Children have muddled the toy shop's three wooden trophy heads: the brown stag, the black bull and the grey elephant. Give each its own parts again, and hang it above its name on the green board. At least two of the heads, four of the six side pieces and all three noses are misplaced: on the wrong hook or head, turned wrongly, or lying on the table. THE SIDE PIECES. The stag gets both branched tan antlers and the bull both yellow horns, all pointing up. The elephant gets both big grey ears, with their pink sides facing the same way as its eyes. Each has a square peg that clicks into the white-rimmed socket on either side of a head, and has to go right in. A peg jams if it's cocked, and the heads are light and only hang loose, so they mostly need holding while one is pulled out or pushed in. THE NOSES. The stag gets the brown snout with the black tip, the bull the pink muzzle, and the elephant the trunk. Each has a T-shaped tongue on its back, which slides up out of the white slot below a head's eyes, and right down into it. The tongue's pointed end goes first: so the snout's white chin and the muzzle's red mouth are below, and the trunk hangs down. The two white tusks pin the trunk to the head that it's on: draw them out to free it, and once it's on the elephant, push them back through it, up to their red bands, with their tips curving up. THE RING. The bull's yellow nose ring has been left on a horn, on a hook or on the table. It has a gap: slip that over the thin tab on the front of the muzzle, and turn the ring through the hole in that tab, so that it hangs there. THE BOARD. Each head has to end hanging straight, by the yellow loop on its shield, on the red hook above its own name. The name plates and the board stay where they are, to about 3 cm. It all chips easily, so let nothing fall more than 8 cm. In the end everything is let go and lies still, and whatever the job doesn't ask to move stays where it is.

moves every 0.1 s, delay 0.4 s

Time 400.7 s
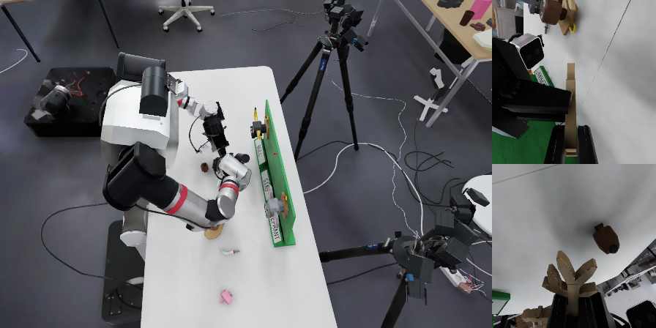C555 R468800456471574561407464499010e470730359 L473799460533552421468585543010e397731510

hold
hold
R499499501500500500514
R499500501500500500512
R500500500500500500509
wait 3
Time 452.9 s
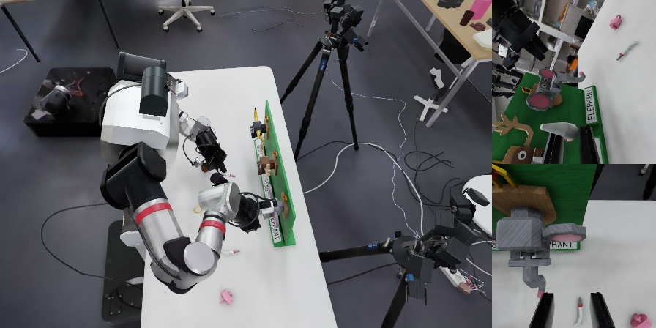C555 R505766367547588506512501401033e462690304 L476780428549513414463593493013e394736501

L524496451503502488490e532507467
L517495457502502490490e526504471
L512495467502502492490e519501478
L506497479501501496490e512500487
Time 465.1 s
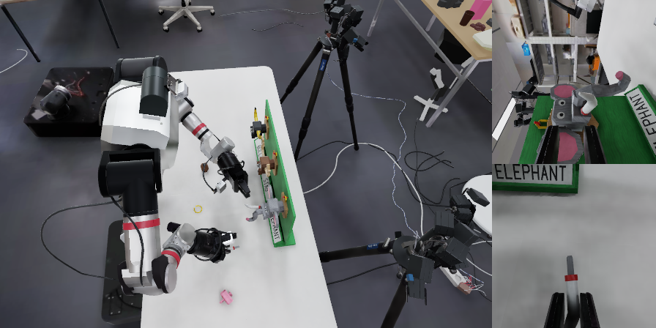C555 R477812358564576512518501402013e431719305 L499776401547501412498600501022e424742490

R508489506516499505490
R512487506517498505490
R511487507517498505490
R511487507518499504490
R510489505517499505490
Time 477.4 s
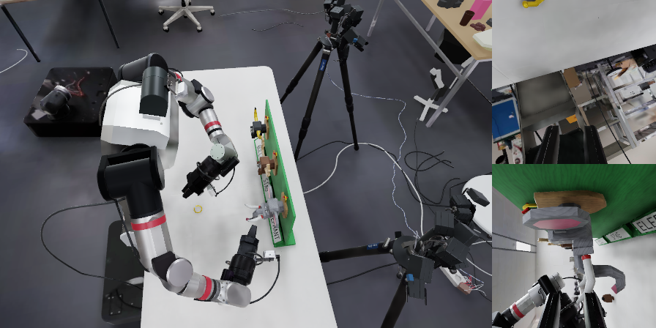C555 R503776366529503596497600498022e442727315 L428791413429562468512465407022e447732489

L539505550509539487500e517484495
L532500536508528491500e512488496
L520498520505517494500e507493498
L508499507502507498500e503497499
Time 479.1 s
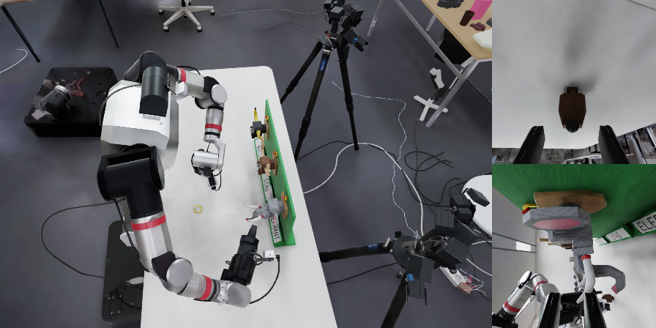C555 R503776366529503596497600498022e442727315 L447809460482586547407500464051e461722485

L496512506
L497512506
L496512506e488510504
L497509504e488510505
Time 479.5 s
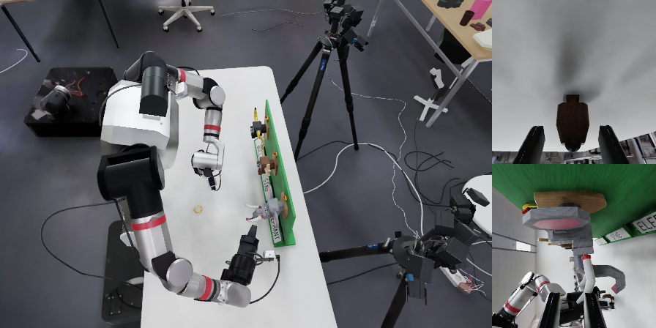C555 R503776366529503596497600498022e442727315 L446814463482586547407500464051e459724486

L497505503
L499502501500500500460
L500501500500500499460
L500501500500500500462
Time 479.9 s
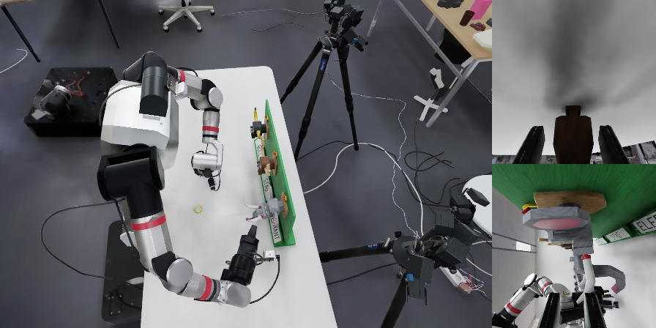C555 R503776366529503596497600498022e442727315 L445819465482586547407500464051e456726487

L499501500500500500465
L499501500500500500465
L499500500500500500465
L499494500
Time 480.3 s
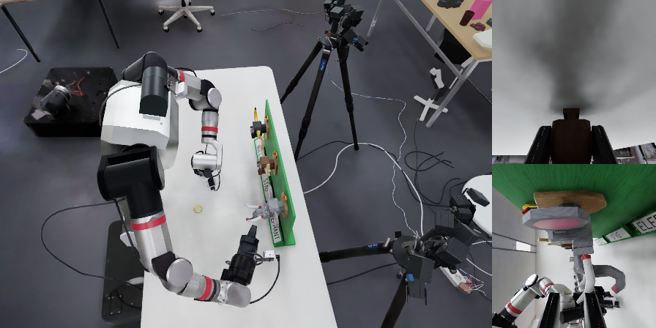C555 R503776366529503596497600498022e442727315 L445820466482586547407500464036e455727487

L499489500
L501473500
L502459499
L503474499
L503493500
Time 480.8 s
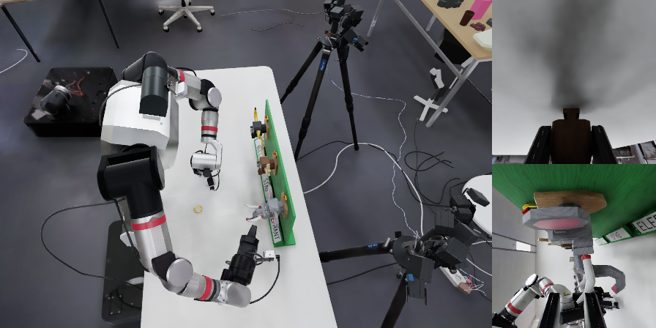C555 R503776366529503596497600498022e442727315 L444818466482586547407500464036e455727488

hold
hold
hold
L502500498499499499490e500500500
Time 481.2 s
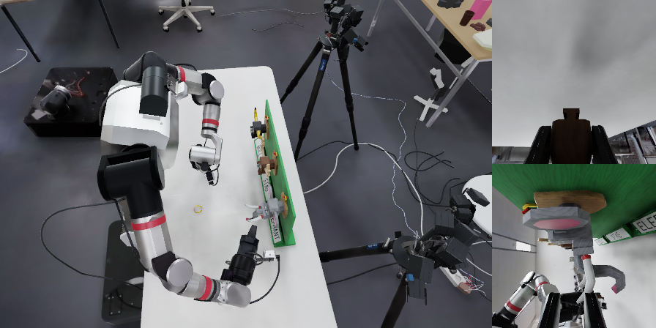C555 R503776366529503596497600498022e442727315 L444808466482586547407500464036e458723492

L506501495498498495490e499501500
L512503490497496490490e497503500
L516504486496495487490e495505500
L521503481494493484490e494506500
L526501477492490481490e493507500
L530499474490488478490e491508501
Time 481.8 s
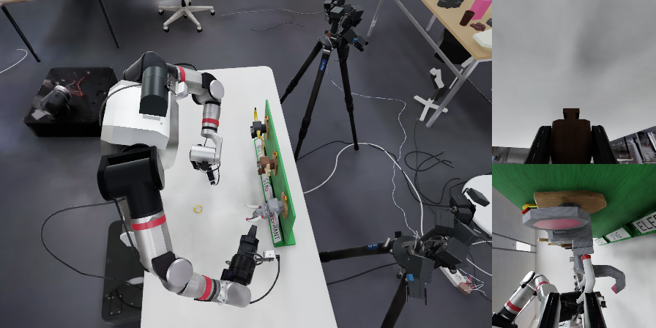C555 R503776366529503596497600498022e442727315 L447808465486588546408505462036e457723492

L533495472488487476490e490508501
L536490471487485475490e490508500
L538485472485483475490e490509500
L539479474483483474490e489508501
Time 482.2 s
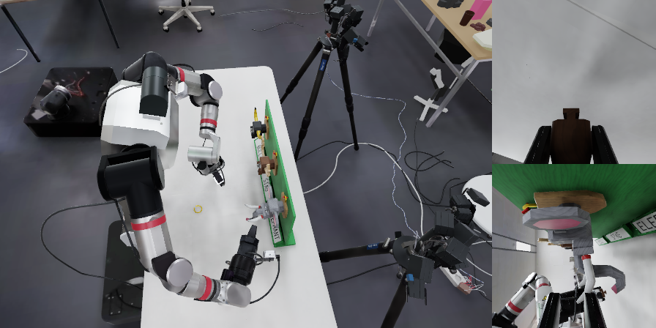C555 R503776366529503596497600498022e442727315 L457809456505593536418524449036e455725493

L539474477482482474490e488508501
L538470480482482475490e488508500
L536467484481482477490e489508500
L532466488481483478490e489507501
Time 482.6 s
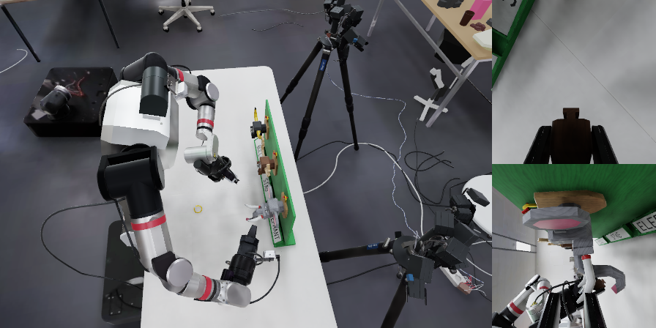C555 R503776366529503596497600498022e442727315 L474803444535591521445538425036e451728493

L529465493483484479490e490506500
L524467496484486482490e491506500
L519470499486489484490e492505501
L514475500488491487490e493504501
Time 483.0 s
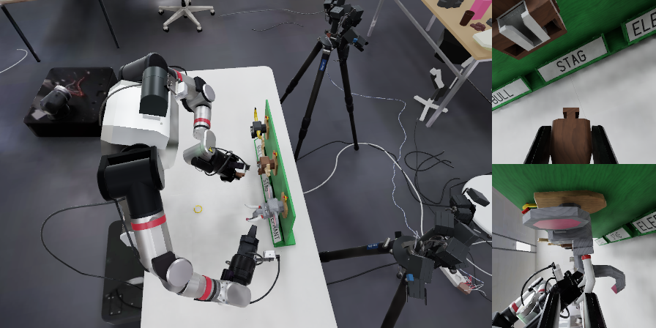C555 R503776366529503596497600498022e442727315 L491790436563577510482527405036e447731493

L510481501491493491490e495503500
L506489501495496495490e497502500
L502496500e499501499
hold
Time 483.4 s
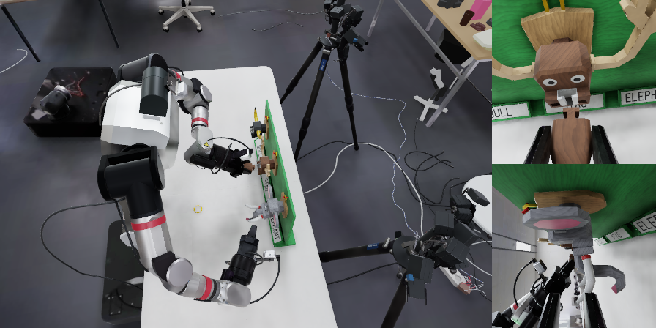C555 R503776366529503596497600498022e442727315 L501776435580560508505506400036e443733494

hold
hold
hold
L502500500500500499490
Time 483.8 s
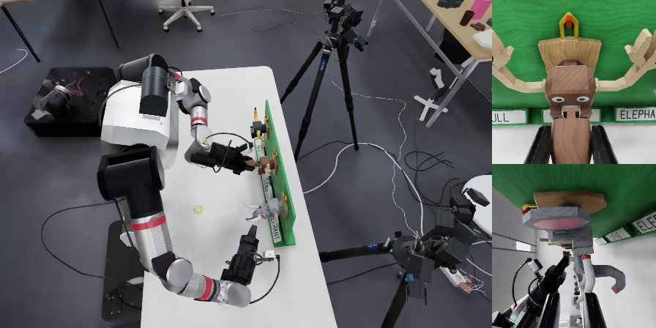C555 R503776366529503596497600498022e442727315 L503772435583555508511499401036e442734494

L505501501500499497490
L507502502501499497490
L506503501501500498490
L503505500
L501507500e493505498
L500505500e493505498
L501504501
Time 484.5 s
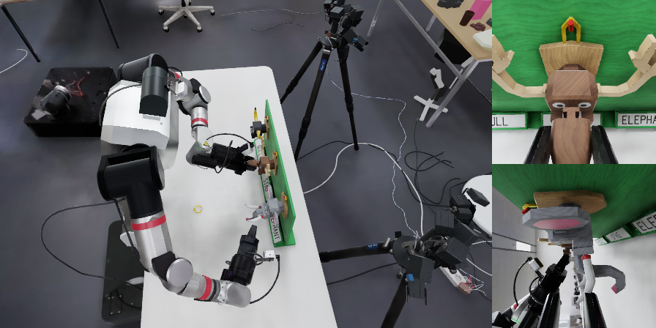C555 R503776366529503596497600498022e442727315 L505773436584553509512499401036e442734493

L504503500
L502504500
L500505500
L499506500
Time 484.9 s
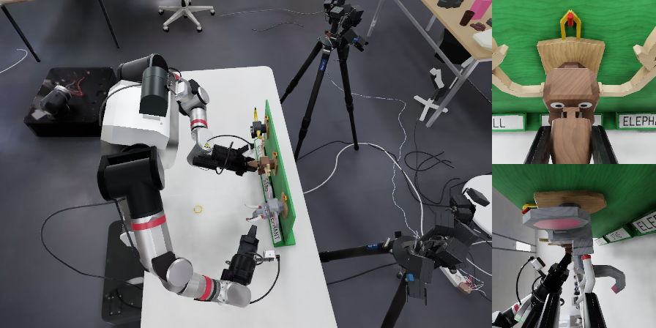C555 R503776366529503596497600498022e442727315 L506775436585552509511499401036e440735493

L499504500
L499504500
L500505500
L500505500
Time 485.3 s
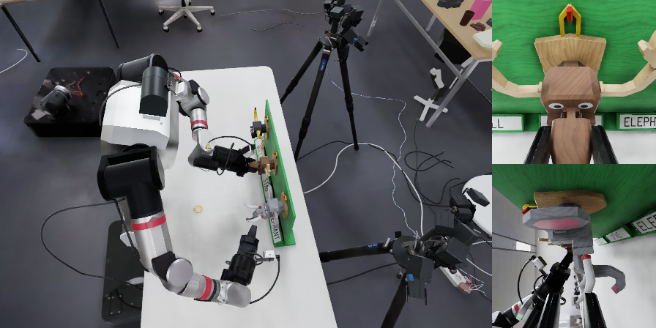C555 R503776366529503596497600498022e442727315 L506776436585552509512499401036e440735493

L499504500
L499504500
L500504500
L500504500
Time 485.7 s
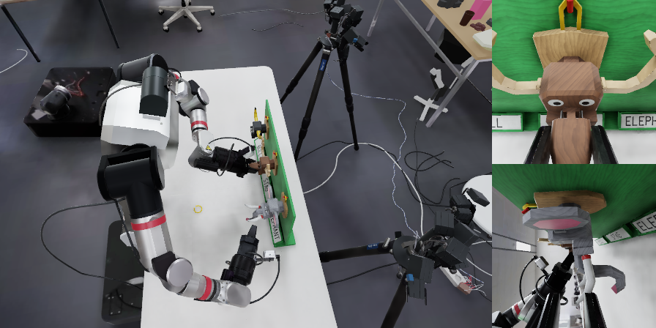C555 R503776366529503596497600498022e442727315 L506778436585552509512499401036e440736493

L499504500
L499504500
L500504500
L500504500
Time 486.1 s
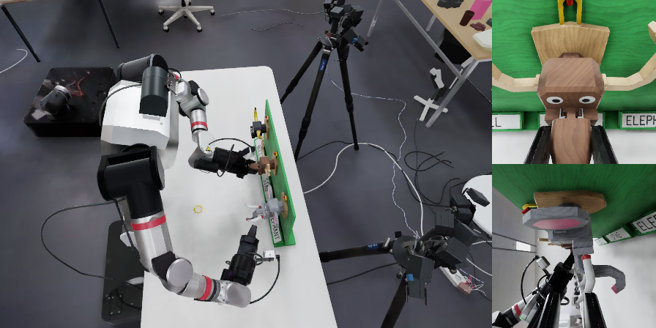C555 R503776366529503596497600498022e442727315 L506779436585552509512499401036e440736492

L499504500
L499505500
L499505500
L499505501
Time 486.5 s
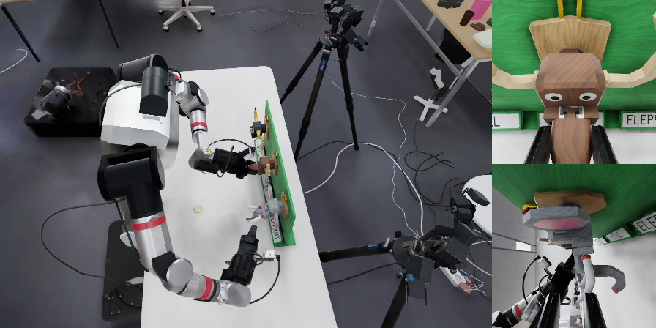C555 R503776366529503596497600498022e442727315 L506780436585552509512499401036e439736492

L500500500500500500490
hold
hold
hold
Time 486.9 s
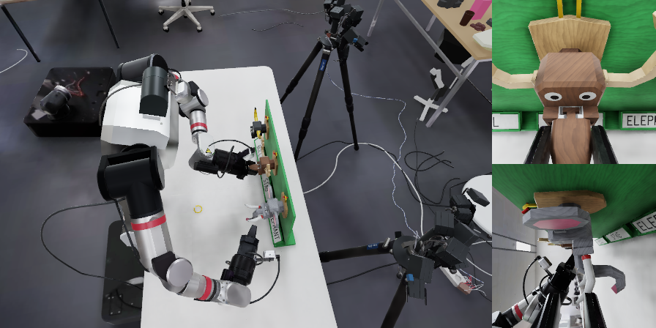C555 R503776366529503596497600498022e442727315 L506780436585551509512499401036e439736492

L500501500500500500514
L500501500500500500514
L500501500500500500512
hold
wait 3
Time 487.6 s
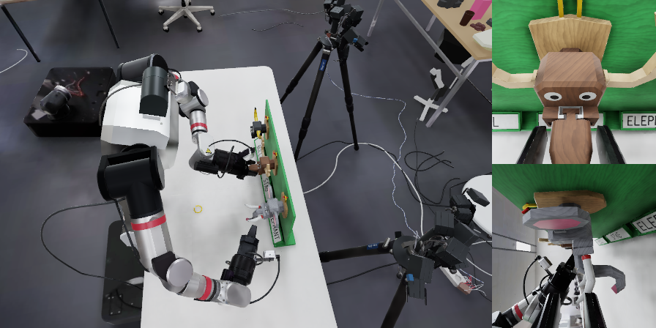C555 R503776366529503596497600498022e442727315 L506781436585551510512499401047e439736492

L488492499
L477485497
L472484497
L472484498
L484491499
L496498500e493503500
